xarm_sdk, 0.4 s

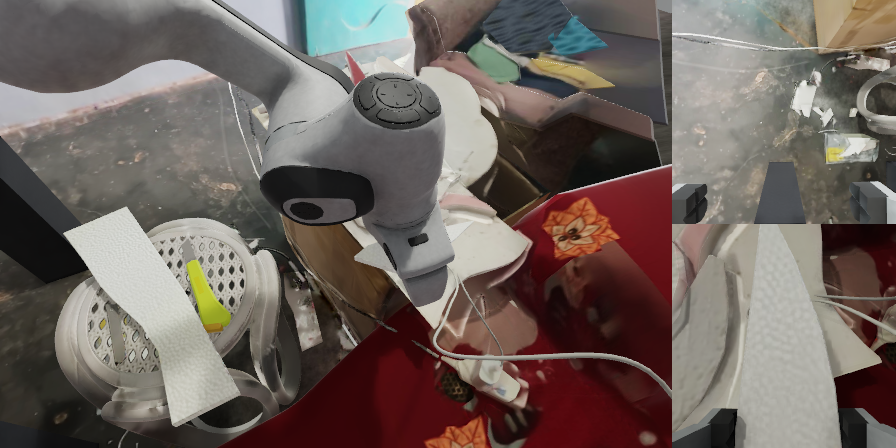R 744 -382 70, 20 6 -98, -14 -99 -9, 54. L 329 334 311, -2 -1 -100, 1 -100 1, 78. Camera 536 -604 492, 27 57 -78, 90 -43 0
right.set_servo_cartesian([743.8, -381.9, 70.5, -174.7, -11.0, -9.0])
right.set_gripper_position(593)
left.set_servo_cartesian([328.8, 333.6, 310.8, 179.6, 1.2, 0.4])
left.set_gripper_position(850)

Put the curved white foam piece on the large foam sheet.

right.set_servo_cartesian([766.6, -381.9, 31.5, -174.5, -10.6, -10.6])
right.set_gripper_position(554)
